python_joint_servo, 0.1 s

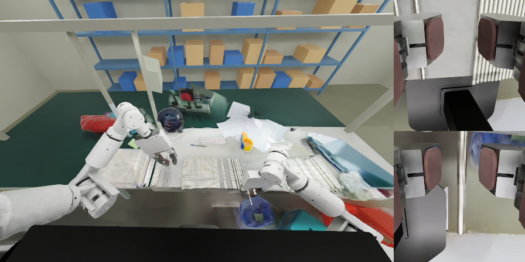R joints 119 -76 38 101 32 -107 -126, 360 -308 -8, 0 0 -100, 0 -100 0, 45. L joints -119 -91 125 -99 -30 111 -52, 505 180 119, 1 -27 -96, 3 -96 27, 42. Torso joints 362. Base. Camera 63 -2 886, 69 2 -73, 2 -100 -1
right.servo_j([2.071, -1.324, 0.672, 1.766, 0.567, -1.866, -2.198])
right.gripper.move(0.045)
left.servo_j([-2.076, -1.595, 2.188, -1.734, -0.530, 1.939, -0.905])
left.gripper.move(0.042)
torso.move(0.362)
base.move(0.000, 0.000, 0.000)

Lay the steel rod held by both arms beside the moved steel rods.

right.servo_j([2.057, -1.343, 0.693, 1.756, 0.540, -1.876, -2.222])
right.gripper.move(0.047)
left.gripper.move(0.049)
